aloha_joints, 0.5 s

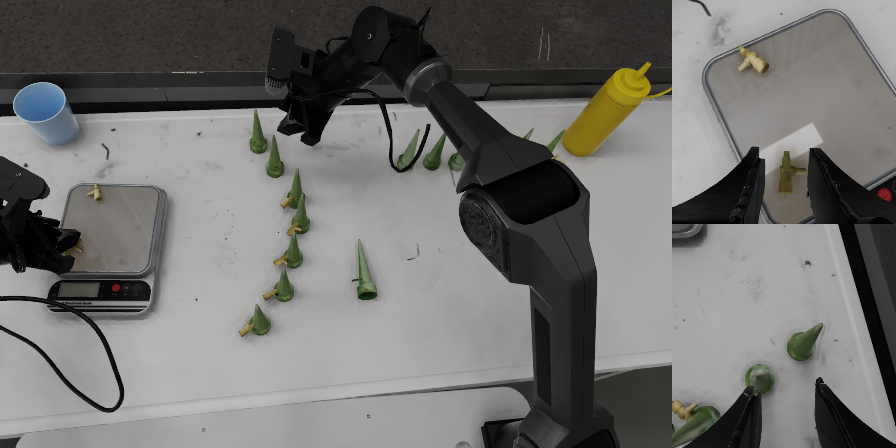R joints 20 133 -117 29 63 -70, 474 -13 121, 15 52 -84, 99 -15 8, 31. L joints 19 86 -37 -51 36 87, 312 296 84, 47 -30 -83, -53 -85 0, 25. Camera 2 5 718, 44 -11 -89, -8 -99 9
[0.328, 1.493, -0.637, -0.889, 0.622, 1.512, 0.25, 0.353, 2.315, -2.048, 0.513, 1.092, -1.230, 0.31]

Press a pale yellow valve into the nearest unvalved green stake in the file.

[0.328, 1.493, -0.637, -0.889, 0.622, 1.512, 0.24, 0.354, 2.312, -2.042, 0.565, 1.170, -1.240, 0.31]
